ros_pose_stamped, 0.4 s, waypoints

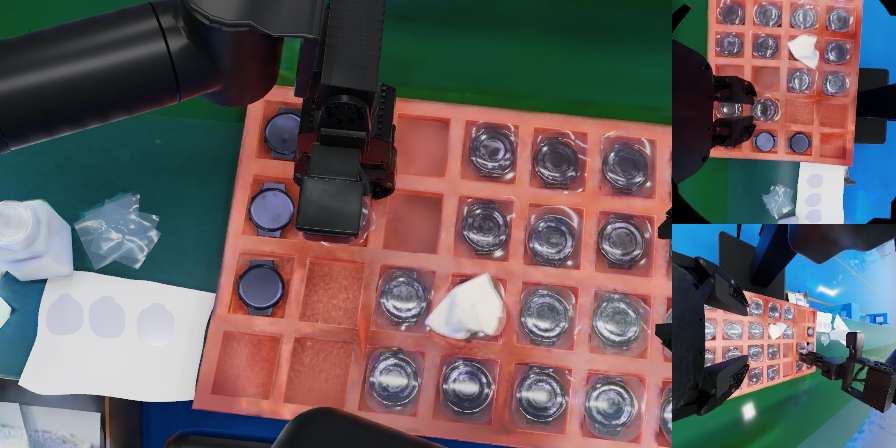R 299 -219 142, 0 63 -77, 100 0 0, 73. L 389 51 25, -15 -1 -99, 1 100 -2, 22. Camera 149 37 906, 22 2 -98, 10 -100 0
right_pose: {position: {x: 0.2987, y: -0.2190, z: 0.1420}, orientation: {x: -0.667, y: -0.664, z: -0.237, w: 0.239}}
right_gripper: {position: 0.0734}
left_pose: {position: {x: 0.3894, y: 0.0511, z: 0.0253}, orientation: {x: -0.007, y: -0.997, z: 0.007, w: 0.073}}
left_gripper: {position: 0.0215}

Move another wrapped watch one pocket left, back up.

right_pose: {position: {x: 0.2985, y: -0.2199, z: 0.1416}, orientation: {x: -0.668, y: -0.667, z: -0.231, w: 0.235}}
right_gripper: {position: 0.0731}
left_pose: {position: {x: 0.3894, y: 0.0511, z: 0.0133}, orientation: {x: -0.010, y: -0.998, z: 0.007, w: 0.069}}
left_gripper: {position: 0.0108}
